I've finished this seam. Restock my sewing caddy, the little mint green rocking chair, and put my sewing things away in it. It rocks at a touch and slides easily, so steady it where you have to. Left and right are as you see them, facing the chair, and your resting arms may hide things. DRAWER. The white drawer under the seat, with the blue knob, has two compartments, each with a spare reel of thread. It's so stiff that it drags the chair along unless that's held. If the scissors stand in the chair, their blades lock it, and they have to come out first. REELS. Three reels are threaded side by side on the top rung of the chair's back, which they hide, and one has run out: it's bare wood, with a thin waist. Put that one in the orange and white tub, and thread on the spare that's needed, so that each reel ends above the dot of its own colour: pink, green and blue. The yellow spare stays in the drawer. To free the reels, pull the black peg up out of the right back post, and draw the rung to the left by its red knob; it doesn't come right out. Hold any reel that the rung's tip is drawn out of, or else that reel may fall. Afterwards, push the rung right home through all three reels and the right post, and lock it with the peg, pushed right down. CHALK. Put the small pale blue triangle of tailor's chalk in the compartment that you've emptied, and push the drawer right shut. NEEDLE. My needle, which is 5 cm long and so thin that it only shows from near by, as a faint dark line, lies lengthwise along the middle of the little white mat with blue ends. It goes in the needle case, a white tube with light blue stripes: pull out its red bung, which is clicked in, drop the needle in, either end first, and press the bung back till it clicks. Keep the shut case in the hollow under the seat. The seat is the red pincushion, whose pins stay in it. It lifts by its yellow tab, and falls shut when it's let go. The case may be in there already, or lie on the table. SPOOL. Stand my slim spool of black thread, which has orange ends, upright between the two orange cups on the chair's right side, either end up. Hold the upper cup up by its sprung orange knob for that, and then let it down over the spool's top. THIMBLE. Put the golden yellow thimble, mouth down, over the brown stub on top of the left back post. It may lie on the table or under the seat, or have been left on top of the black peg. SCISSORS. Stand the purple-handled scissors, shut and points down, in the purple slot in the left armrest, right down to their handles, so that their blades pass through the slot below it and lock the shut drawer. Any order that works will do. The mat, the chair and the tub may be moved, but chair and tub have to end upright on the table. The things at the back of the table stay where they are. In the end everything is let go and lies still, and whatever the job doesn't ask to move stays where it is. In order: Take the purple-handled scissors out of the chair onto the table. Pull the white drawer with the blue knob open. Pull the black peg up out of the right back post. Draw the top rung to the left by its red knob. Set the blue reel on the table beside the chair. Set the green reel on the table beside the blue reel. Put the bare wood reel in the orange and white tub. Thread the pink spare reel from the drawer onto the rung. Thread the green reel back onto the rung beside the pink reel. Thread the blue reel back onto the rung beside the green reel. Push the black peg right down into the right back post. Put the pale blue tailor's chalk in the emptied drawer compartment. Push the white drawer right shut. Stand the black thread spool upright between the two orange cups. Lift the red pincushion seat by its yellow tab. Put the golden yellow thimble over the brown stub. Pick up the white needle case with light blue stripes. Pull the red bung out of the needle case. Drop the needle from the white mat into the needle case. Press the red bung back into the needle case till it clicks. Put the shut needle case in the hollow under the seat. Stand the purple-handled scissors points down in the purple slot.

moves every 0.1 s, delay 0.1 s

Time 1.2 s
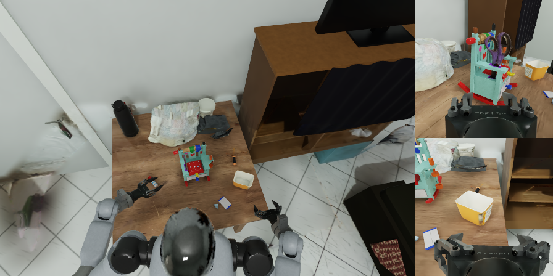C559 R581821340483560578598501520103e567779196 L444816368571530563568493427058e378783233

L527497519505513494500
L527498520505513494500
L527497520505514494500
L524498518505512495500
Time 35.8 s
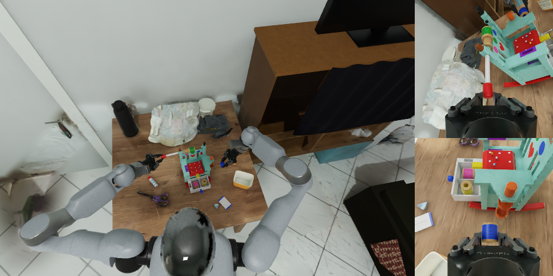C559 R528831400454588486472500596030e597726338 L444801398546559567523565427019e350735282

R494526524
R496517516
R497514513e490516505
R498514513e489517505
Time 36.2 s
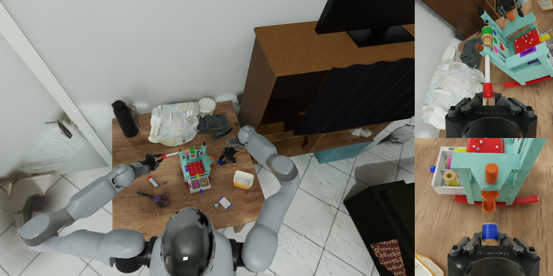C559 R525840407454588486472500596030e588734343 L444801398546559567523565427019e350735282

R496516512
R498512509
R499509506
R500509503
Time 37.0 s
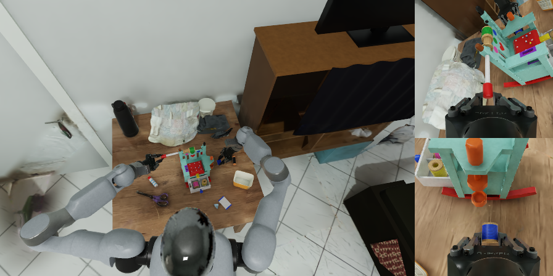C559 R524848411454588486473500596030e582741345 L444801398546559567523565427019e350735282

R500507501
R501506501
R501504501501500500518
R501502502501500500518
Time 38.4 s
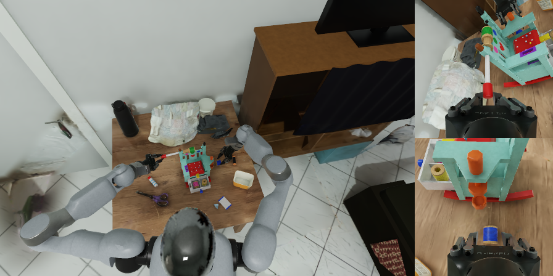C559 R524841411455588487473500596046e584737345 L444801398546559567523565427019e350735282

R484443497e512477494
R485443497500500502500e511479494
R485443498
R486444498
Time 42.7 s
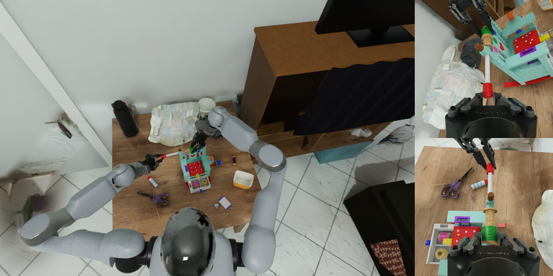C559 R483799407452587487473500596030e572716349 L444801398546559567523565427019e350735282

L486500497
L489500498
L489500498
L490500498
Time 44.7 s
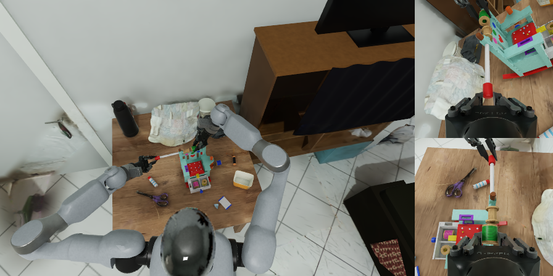C559 R486793406453587486474501596030e575713347 L436801395546559567523565427019e349729274

R519497475500501500490
R521503479
R526511487500502500490
R528517493501504500490
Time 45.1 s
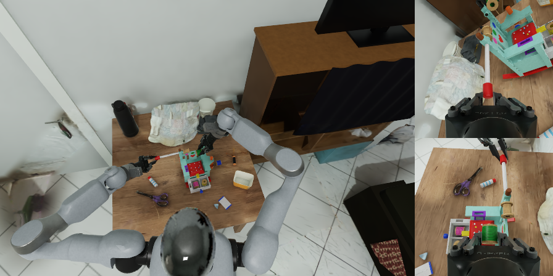C559 R494791399452587488475500597030e587710341 L436801395546559567523565427019e349729274

R529520495501504500490
R529522494500504500490e525515487
R529521495500504500490e524517487
R527520495501504500490
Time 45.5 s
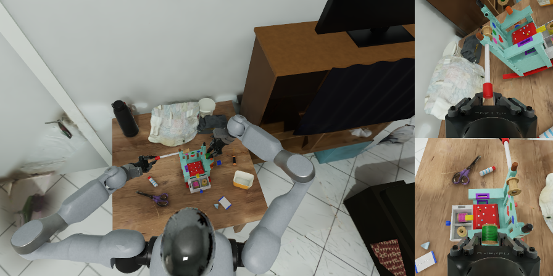C559 R507799397452588492481498598030e597713336 L436801395546559567523565427019e349729274

R526519495501504500490
R527520494500503500490
R526523495500504500490
R524524496501504500490
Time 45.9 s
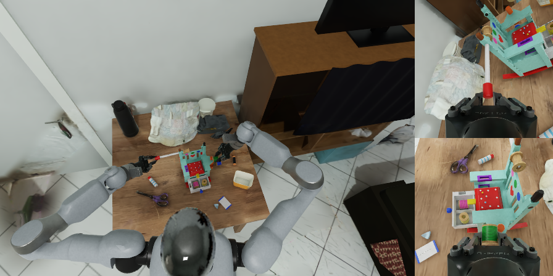C559 R517805396452588495485497599030e604717331 L436801395546559567523565427019e349729274

R520526495500503500490e514518489
R517527496500504500490e512519491
R511528497499504500490
R509529497499503500490
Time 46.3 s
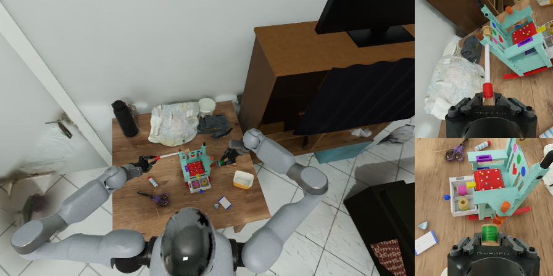C559 R526817395452588500492496600030e610723326 L436801395546559567523565427019e349729274

R505533498499503500490
R505536499498503500490
R502537499498502500490e497524503
R501536500498503500490e497525503
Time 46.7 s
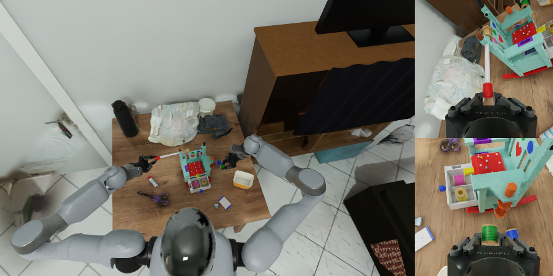C559 R529830395452588500495497600030e610729327 L436801395546559567523565427019e349729274

R498521499
R499517500
R499518503500502500490
R499521500
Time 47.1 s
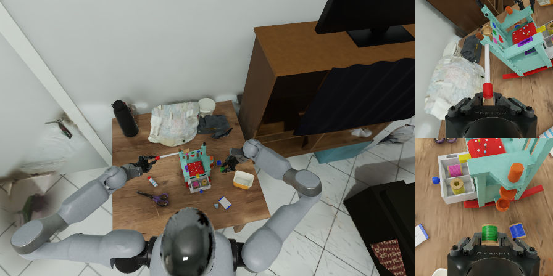C559 R529839395452588500498499600030e609735328 L436801395546559567523565427019e349729274

R499515499
R500512500
R500511501
R500511500
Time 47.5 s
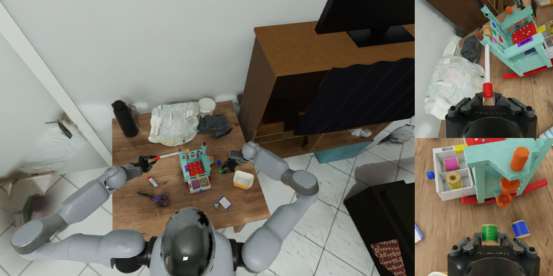C559 R528845395452588500499499600030e608738328 L436801395546559567523565427019e349729274

R500509499
R500508500
R500507500
R500507500e499509499
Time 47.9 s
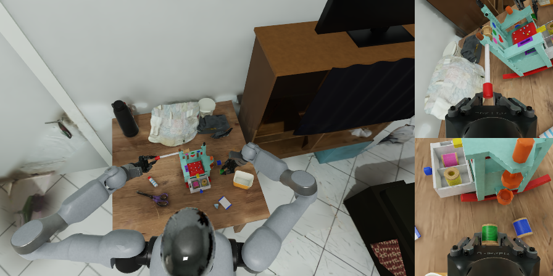C559 R528847395452588500499499600030e607739329 L436801395546559567523565427019e349729274

R500506500e500508499
R499504500499501500518
R500502501500501500518
R499500501500500500515
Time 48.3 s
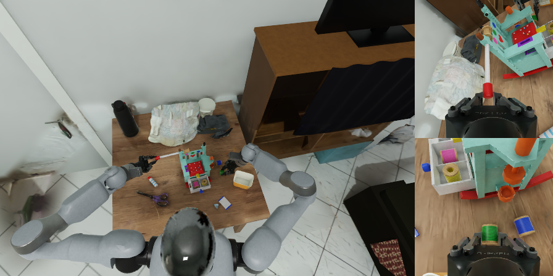C559 R529850394453588500499500600030e607742329 L436801395546559567523565427019e349729274

R499500500500500501505
hold
hold
hold
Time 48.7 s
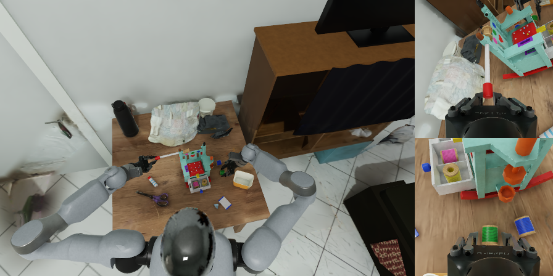C559 R529850394452588500499500600046e607741329 L436801395546559567523565427019e349729274

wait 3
R498480500
R497461500
R488446504501498500500
R482445505501496500500
R479445505501495501500e498487503
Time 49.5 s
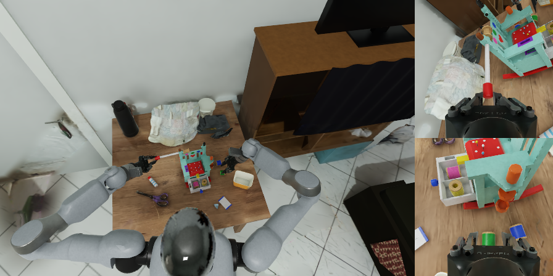C559 R527835395453588499499500600046e608736328 L436801395546559567523565427019e349729274

R479446505501496500500e497489503
R479446505501497500500
R479445505501496500500
R480446505501496501500
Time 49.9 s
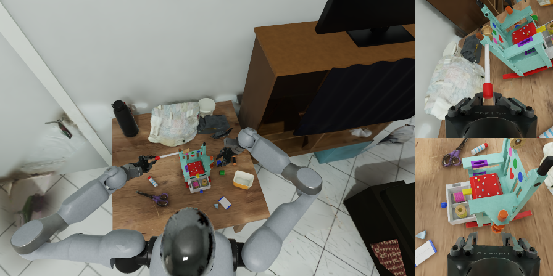C559 R519814396452588497494500600046e607730330 L436801395546559567523565427019e349729274

R480446506501497501500
R481446506501497500500
R481446506501497500500
R480450506501497500500
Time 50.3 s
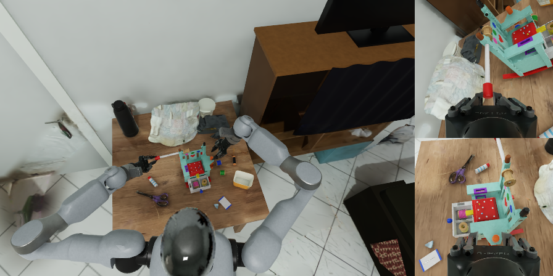C559 R511793398452587495489500599046e602721333 L436801395546559567523565427019e349729274

R480455507501497500500
R477468507501497500500
R476480507500497500500
R477493505499497500500e477485512
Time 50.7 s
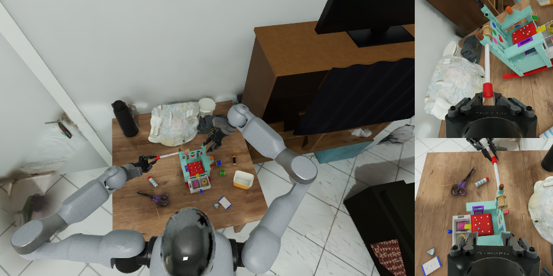C559 R502778400452587493485499599046e595714337 L436801395546559567523565427019e349729274

R478499506500497500500e478486510
R481509507501497499500
R479514506500497499500
R477520505499497500500
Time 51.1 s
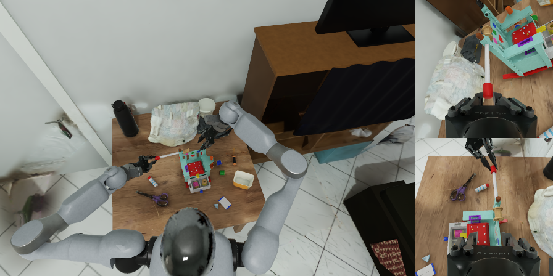C559 R493778402452587491480499598046e587711342 L436801395546559567523565427019e349729274

R475523505499497500500
R476525505499497500500e474507513
R476524505499497499500e473506512
R487516504
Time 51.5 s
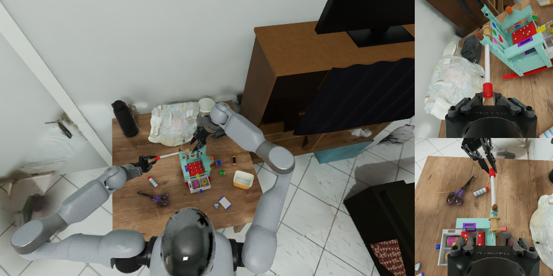C559 R484786404451586488476500597046e578714346 L436801395546559567523565427019e349729274

R489514503500499500500
R490514503500499500500
R488516500
R492511500500498499500
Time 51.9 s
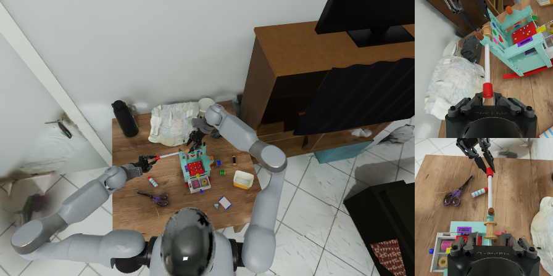C559 R477792405451586486474501597046e572717349 L436801395546559567523565427019e349729274

R496510500
R497510499
R497510498
R498508498
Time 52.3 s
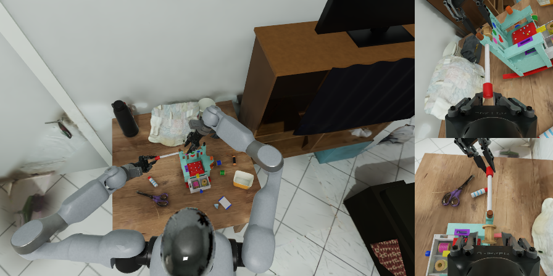C559 R475796405452586486473501596046e569719350 L436801395546559567523565427019e349729274

R498507498
R498508498
R498508498
R498507498
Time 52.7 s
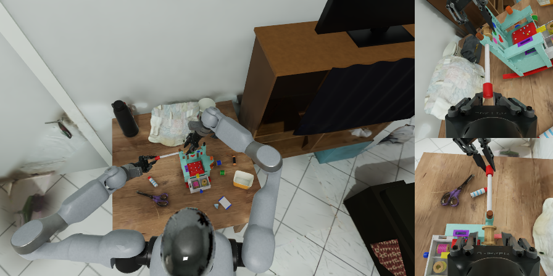C559 R474797405452586486473501596046e569720350 L436801395546559567523565427019e349729274

R499505499500500499460
R500503499500500499460
R501502499500500500466
R501502499500500500483
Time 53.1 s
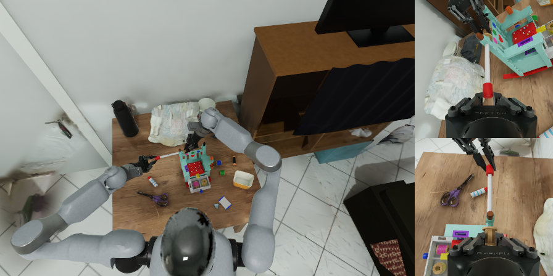C559 R473799405452587486473501596019e568721351 L436801395546559567523565427019e349729274

R501502499500500499483
R500502499500500499483
R500502499
R501502499
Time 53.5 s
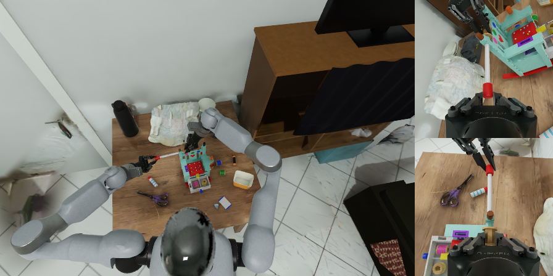C559 R473799405452587486473501596019e569721350 L435801396546559567523565427019e349729274

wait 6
L493500498
L488500496
L488500497
L490500498
L490500498
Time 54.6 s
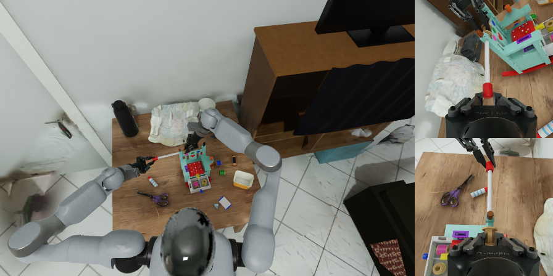C559 R473799405452587486473501596019e569721350 L432801394546559567523565427019e349727272

L491500498
L492500499
L493500499
R503501501 L495500500
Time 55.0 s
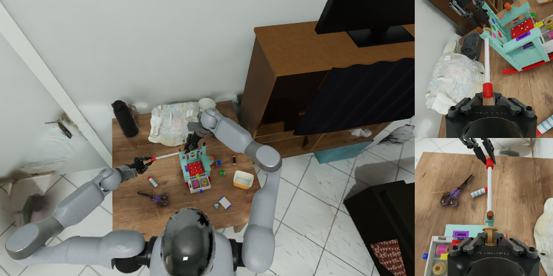C559 R473799405452587486473501596019e569721350 L430801394546558567523565427019e349725270

R506501502 L497500500
R507501502 L498500500
R505500502 L498500500
R501499501
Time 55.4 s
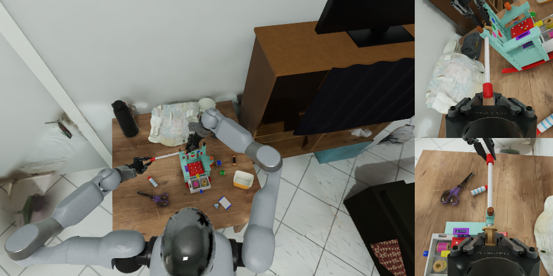C559 R475800405453587486473501596019e569721350 L429801393546559567523565427019e349725269

hold
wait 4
R502483497
R504467495
R510469487
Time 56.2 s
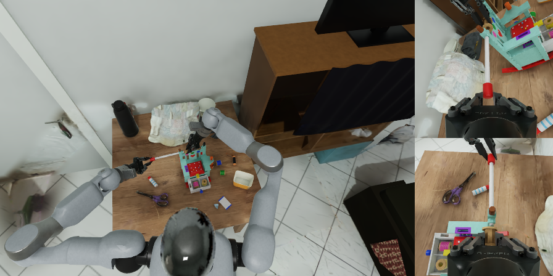C559 R476796404453587485473502596019e571719350 L429801393546559567523565427019e349725269

R515482477
R521496475500504499490
R521499479499508499490
R524505485499513499490
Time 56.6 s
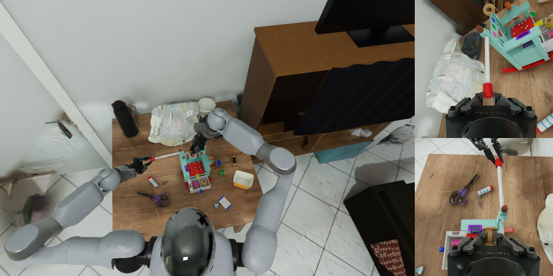C559 R483791397453587488478501598019e582715345 L429801393546559567523565427019e349725269

R526510490499517498490
R527512490498518498490
R526513490498518499490e528497480
R527513491498519498490e522479479
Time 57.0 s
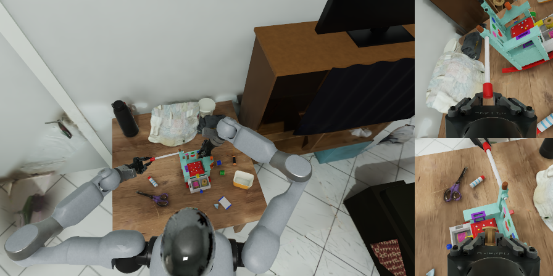C559 R494795394453588499504504600019e595715338 L429801393546559567523565427019e349725269

R530514492498519496490
R531513492499518496490
R533514492498518496490
R532515492498518497490
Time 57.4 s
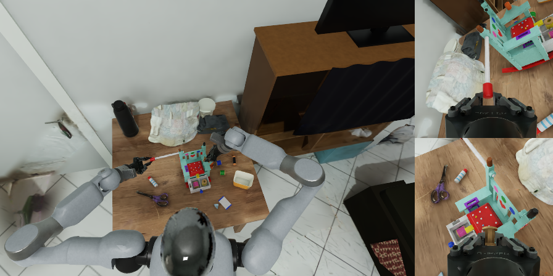C559 R505800392456589509532506595019e601706330 L429801393546559567523565427019e349725269

R531515493499519497490
R530514491498519497490e506481484
R530513491498518497490e505484486
R531513493498518496490
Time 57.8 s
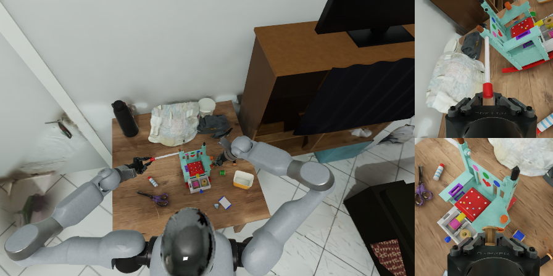C559 R517805390463591518557507582019e605699323 L429801393546559567523565427019e349725269

R530514492498519497490
R528514492498519498490
R527514491498519498490e502489491
R527513492498518498490e496483493
